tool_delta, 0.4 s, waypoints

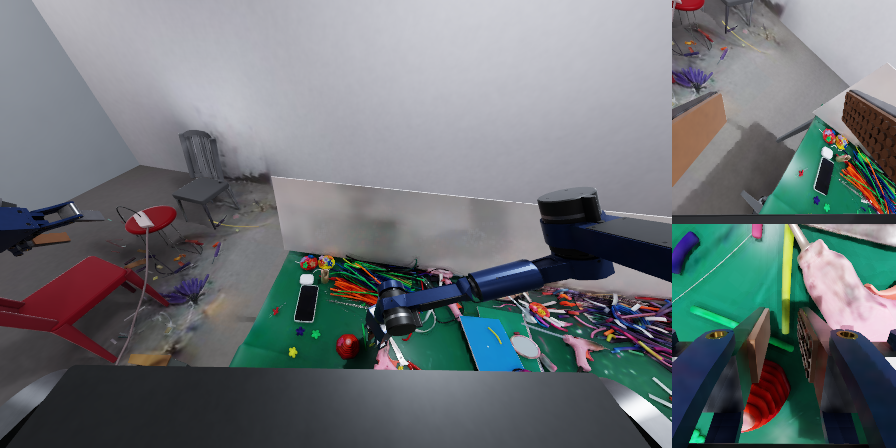R 136 789 272, 0 100 0, 47 0 -89, 20. L -522 311 326, 0 64 77, 85 -41 33, 75. Base. Camera 822, 1 67 74, 100 -1 0

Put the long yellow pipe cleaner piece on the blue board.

R499501516500500499499 L500500500 B500500500
